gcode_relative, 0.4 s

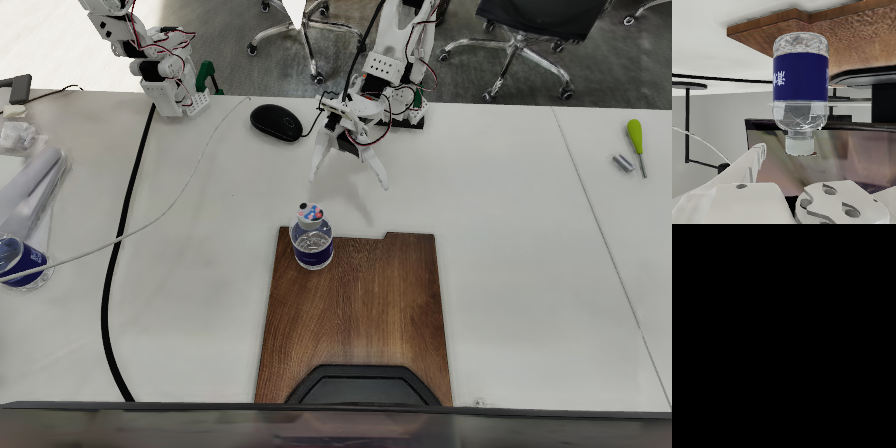R 266 -112 116, 87 -39 -30, 40 91 -1, 91. Camera 553 -57 481, -51 -7 -86, -13 99 0

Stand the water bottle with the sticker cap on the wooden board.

G91 G1 X0.1 Y-0.7 Z-0.5 A0.0 B0.0 C-0.1 S91.9
